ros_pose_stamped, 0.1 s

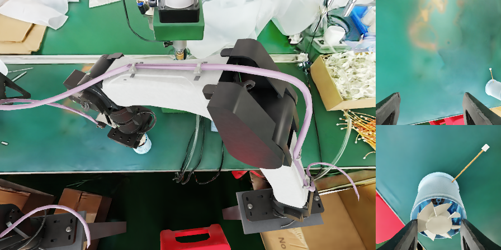R 207 50 69, -1 -1 -100, 87 -49 0, 38. L 296 321 168, 32 -36 -87, -3 -93 38, 56. Camera -9 -54 580, 42 -6 -90, -11 -99 2
right_pose: {position: {x: 0.2069, y: 0.0500, z: 0.0694}, orientation: {x: 0.864, y: 0.504, z: -0.007, w: 0.004}}
right_gripper: {position: 0.0375}
left_pose: {position: {x: 0.2962, y: 0.3209, z: 0.1683}, orientation: {x: 0.968, y: 0.018, z: 0.163, w: 0.191}}
left_gripper: {position: 0.0559}

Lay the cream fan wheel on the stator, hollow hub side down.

right_pose: {position: {x: 0.2069, y: 0.0501, z: 0.0694}, orientation: {x: 0.864, y: 0.503, z: -0.007, w: 0.004}}
right_gripper: {position: 0.0359}
left_gripper: {position: 0.0563}
